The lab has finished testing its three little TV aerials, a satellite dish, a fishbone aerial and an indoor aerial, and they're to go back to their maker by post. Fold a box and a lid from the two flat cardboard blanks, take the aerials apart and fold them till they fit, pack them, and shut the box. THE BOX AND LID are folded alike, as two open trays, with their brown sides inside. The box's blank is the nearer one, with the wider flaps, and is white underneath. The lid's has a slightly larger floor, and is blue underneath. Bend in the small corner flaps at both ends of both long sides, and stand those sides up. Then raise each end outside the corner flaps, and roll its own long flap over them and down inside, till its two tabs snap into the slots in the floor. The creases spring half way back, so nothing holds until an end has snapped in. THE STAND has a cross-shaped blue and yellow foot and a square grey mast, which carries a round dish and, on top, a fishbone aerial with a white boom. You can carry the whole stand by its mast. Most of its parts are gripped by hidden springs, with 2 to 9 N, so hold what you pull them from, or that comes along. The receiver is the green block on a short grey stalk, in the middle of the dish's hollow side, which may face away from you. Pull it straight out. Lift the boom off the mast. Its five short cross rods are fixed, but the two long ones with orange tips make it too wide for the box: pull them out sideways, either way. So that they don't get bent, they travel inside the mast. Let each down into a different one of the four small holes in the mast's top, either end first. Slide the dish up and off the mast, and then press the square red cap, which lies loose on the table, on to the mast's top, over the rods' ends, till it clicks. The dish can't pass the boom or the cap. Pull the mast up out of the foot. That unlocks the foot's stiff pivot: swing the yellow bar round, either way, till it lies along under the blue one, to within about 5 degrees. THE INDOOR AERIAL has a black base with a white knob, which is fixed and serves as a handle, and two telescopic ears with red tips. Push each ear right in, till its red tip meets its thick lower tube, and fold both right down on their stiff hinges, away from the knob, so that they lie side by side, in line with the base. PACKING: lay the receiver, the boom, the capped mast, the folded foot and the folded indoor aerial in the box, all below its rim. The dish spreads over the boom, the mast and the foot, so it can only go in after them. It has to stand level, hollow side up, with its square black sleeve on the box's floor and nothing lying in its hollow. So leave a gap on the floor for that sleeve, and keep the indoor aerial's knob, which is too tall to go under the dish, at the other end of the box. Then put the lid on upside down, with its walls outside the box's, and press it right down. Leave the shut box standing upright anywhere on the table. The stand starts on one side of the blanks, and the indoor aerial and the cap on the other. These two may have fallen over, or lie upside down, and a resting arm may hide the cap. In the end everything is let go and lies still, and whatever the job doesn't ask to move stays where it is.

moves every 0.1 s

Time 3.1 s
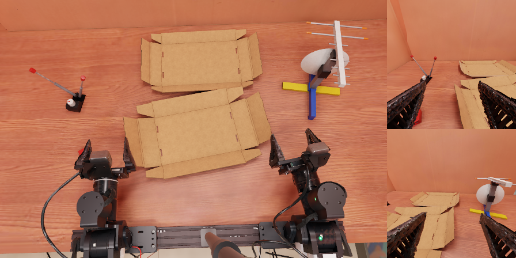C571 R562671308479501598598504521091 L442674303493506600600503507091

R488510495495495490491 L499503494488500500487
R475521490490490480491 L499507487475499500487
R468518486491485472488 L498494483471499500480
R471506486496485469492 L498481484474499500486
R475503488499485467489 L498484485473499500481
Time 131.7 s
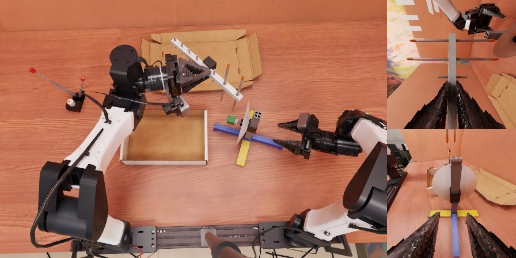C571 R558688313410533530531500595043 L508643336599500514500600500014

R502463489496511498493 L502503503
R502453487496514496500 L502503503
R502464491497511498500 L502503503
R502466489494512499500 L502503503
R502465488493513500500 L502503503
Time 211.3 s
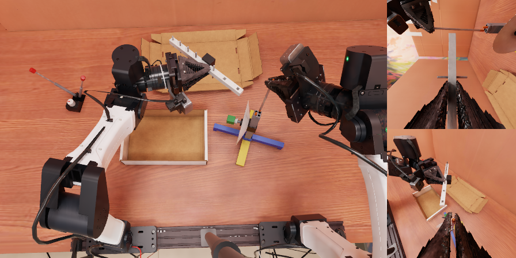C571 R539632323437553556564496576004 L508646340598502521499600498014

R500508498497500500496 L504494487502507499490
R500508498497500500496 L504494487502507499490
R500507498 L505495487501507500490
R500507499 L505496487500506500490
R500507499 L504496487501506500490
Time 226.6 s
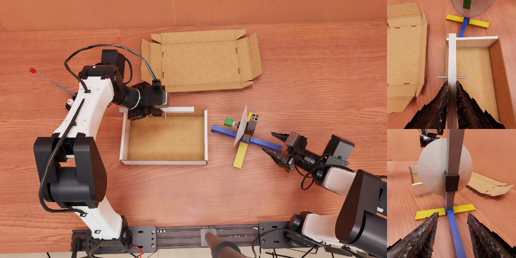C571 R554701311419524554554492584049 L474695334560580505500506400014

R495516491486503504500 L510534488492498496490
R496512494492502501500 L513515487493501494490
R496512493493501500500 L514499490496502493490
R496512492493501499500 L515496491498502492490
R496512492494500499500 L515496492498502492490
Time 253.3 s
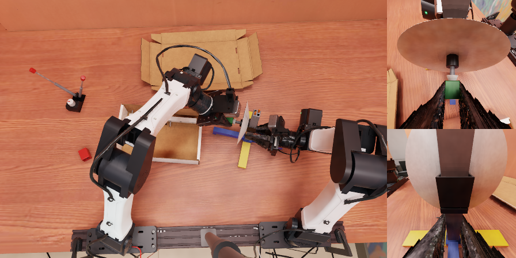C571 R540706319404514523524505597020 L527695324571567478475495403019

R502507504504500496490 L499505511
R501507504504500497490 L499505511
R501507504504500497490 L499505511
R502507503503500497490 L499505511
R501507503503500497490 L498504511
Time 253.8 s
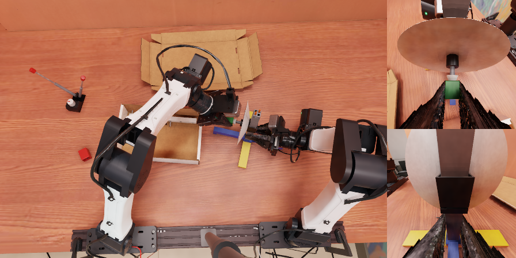C571 R540706320404515523524505597020 L527695325572566478474495403019

R501507504504500497490 L498504511
R501507504503500497490 L497504510
R500507503503500497490 L497504510
R500507503503500497490 L497504510
R500507503502500497490 L497504510
R500507503502500497490 L497504510
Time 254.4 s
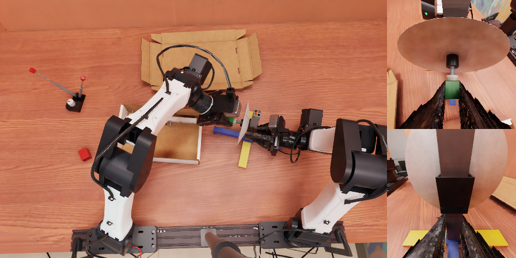C571 R540706320404514523524504597020 L527695325572566477474495404019

R500507503503500497490 L497504510
R500507503502500497490 L497504510
R500507502502500497490 L497504509
R500507502503500497490 L497504509
R500507502503500497490 L497504509
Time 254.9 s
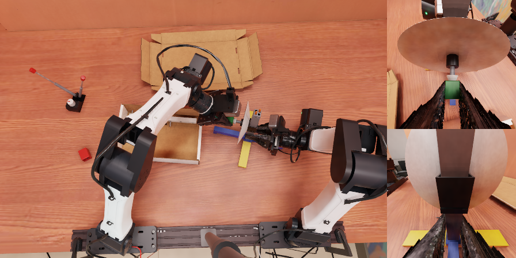C571 R540706320404515524525504597020 L527695325572566478474495404019

R501508501502500497490 L490504510
R502509501502499497490 L484504511
R503510501503499497490 L479504511
R504511501504500497490 L476504512501498502490
R503511501504500497490 L478504511502498502490
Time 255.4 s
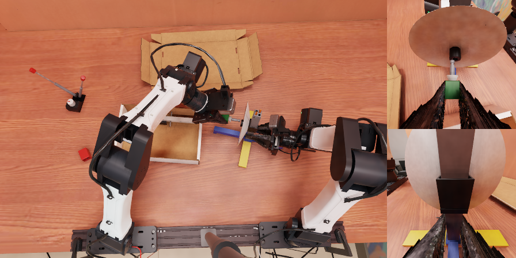C571 R540706320404514523524503597020 L522696328572566480476496403019

R503511501503500496490 L485503507
R502511501502500496490 L491503498
R502510502502500496490 L493502495
R502511503501500496490 L491502496
R503511503501501496490 L489502496
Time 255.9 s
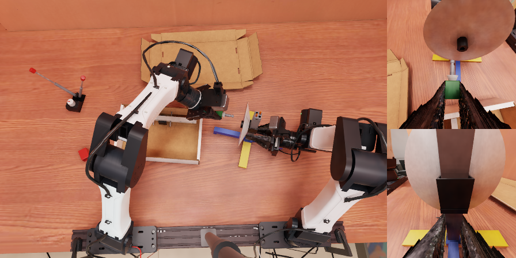C571 R540706319404514523523502597020 L519696330572567482478498403019

R503511503501501496490 L490501495
R502511503500501496490 L494501494
R502511502500501496490 L496501493
R502511502500501496490 L497501493
R502511502500501496490 L498501493
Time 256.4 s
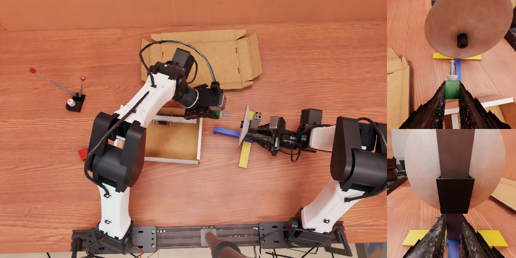C571 R540706319404513523523502597020 L517696331572567483477499403019

R502511502500501496490 L498501493
R502511502500501496490 L498501493
R502511502500501496490 L498501493
R502511502500501496490 L498501493
R502511502499501496490 L498501493
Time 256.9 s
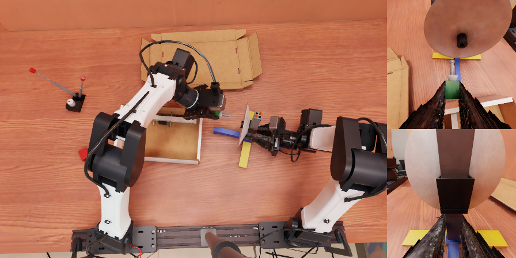C571 R540706319404513523523501597020 L517696330572567482477498403019

R502511503499501496490 L498501494
R502511503499501496490 L499501495
R502511503499501496490 L499501496
R502511503499501496490 L499501496
R502510503499501496490 L499501496
R502510502499501496490 L499501496
R502510503499501496490 L499501496
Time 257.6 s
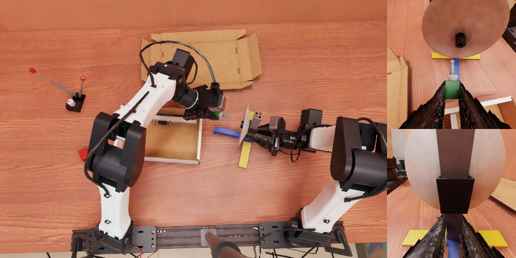C571 R540706319404513523523501597020 L517696330571567481476499403019

R502510503499501496490 L499501496
R502510503499501496490 L499500497
R502510503499501496490 L500499498
R502510503499501496490 L500499498
R502510503499501496490
R502510503499501496490
R502510503499501496490
R502510503499501496490 L500498499
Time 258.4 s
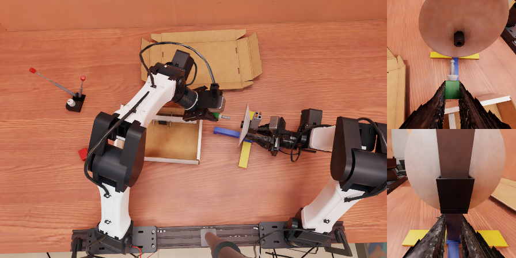C571 R540706319404513523523501597020 L516697329571568480476497403019

R502510503499501496490 L501498499
R502510503499501496490 L501498500
R502510503499501496490 L501498499
R502508501500500497507 L486499498501497505490
R501505500 L470500496502495511490
R501504501501499498500 L466498497503494513490
R500502500501499499514 L462494500506494516490
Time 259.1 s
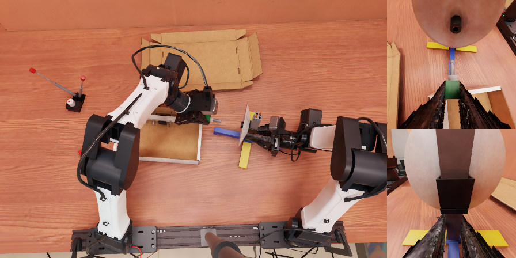C571 R540707319404515522523502597022 L509698327566573482481493402019

R500499500502499499514 L459495499507493518490
R499494501504499502508 L462498499506494517490
R499488502505499502500 L462500500506494517490
R498487503504499500500 L465501500505494517490
R498487503504499499500 L467500499505494516490
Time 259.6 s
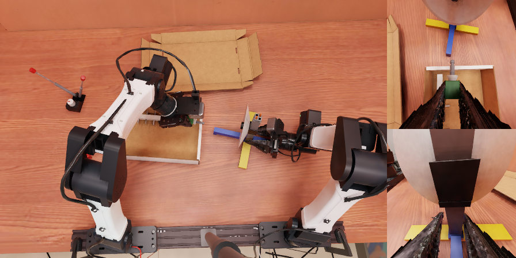C571 R541709318405522522523505597033 L495699325552585489489494401019

R499486504505499499500 L471498500505495514490
R498484504505499501500 L478497501504496511490
R497483505506498501500 L484501501503497508490
R497482505505498501500 L487504501503497507490
R496482506506498501500 L489505501502497506490
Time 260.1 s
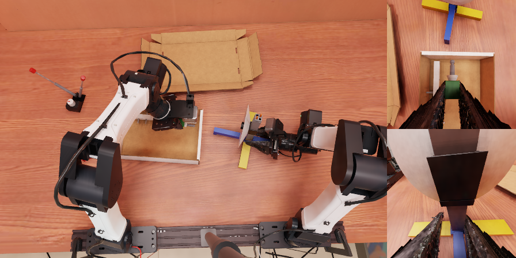C571 R541710317406528521524507597033 L489700324544589491492494400019

R496480508508498501500 L490504502503497505490
R496480508507498501500 L491503504504497504490
R496480508506498502500 L491503503503497505490
R495481508506498502500 L492501504503497504490
R495481509507498503500 L494499505504498504490
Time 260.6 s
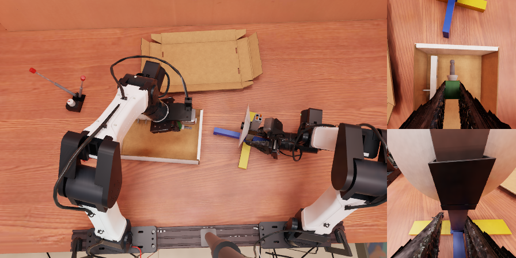C571 R541710317408532521524506597033 L486703323541591492494494400019

R496481509507498504500 L495498504503498503490
R496481509507499505500 L496496504503498503490
R496480509507499505500 L497496504503498502490
R496480508506498505500 L497496504503498502490
R495480507507498505500 L497495504503498502490
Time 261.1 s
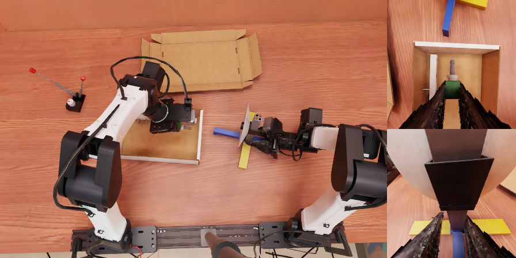C571 R541710317408533521524506597033 L486704323540591492494494400019

R495480508508498505500 L497495504503498502490
R495480508508498505500 L497495505503498502490
R496481508507498505500 L497495504503498502490
R496481508507498506500 L497495505504498502490
R496480508508498506500 L497495504503498502490
R496480509508498506500 L497495504503498502490
R496480508508498506500 L497495504503498502490
R496480508508498506500 L497495504503498502490
R495480508508498506500 L497495504503498502490
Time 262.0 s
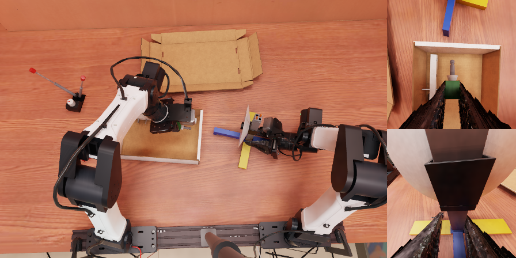C571 R541710317408534521524507597033 L486704323540591492494494400019

R496480508508498506500 L497495504503498502490
R496480508507498506500 L498496504503499502490
R496480508508498506500 L498497503
R496480508508498506500 L499499501
R496480508508498506500
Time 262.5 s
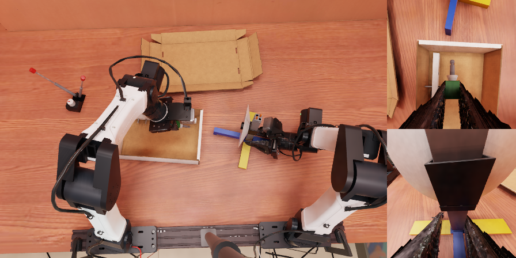C571 R541710317408534521524507597033 L485703324539592495495496400019

R496480508508498506500
R496480508508498506500
R496480508508498506500
R496480508508498506500
R496480508508498506500
R495480508508498506500
R495480508507498506500
R496481507507498505500
R496482507507498505500
R496482507507498505500
R496483507506498506500
R496483507506498506500
R496478508507499505500 L503510502
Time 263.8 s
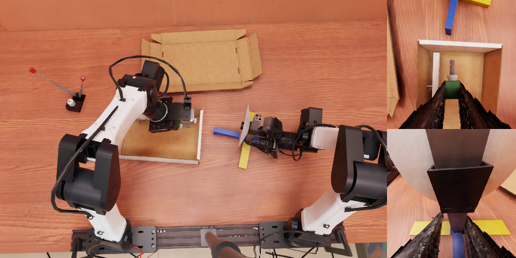C571 R541709317408533521524506597033 L485703325539592496495497400019

R495473510507499505500 L505520503500502500490
R495474509506499505500 L505528500
R496479507505499506500 L504533496496503502490
R496483506504499506500 L504533493495503502490
R496483506505498505500 L505530493495503502490
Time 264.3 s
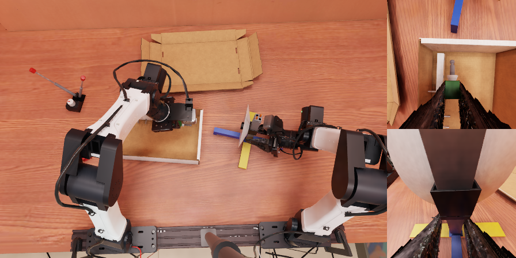C571 R541707318408533522525505597033 L486708327539592499495501400019

R496483506505498505500 L506526494495503502490
R496483506505498505500 L506525494495503502490
R496483507506498505500 L505523493495502501490
R496483507506498505500 L505521494496502501490
R496483507506498505500 L505521493495501501490
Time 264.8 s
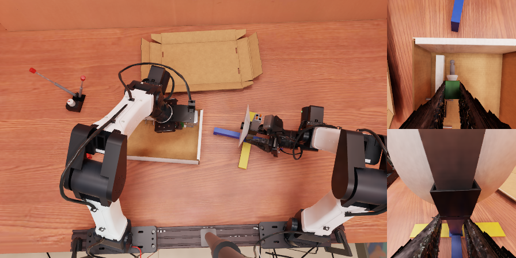C571 R541707318408533522525505597033 L488712328539592499493502400019

R496483507506498505500 L507522493495501501490
R496483507506498505500 L506522492495501502490
R496483507506498505500 L504519492495501502490
R496483506506498505500 L502517492495501502490
R496483506505498505500 L501516492495501501490
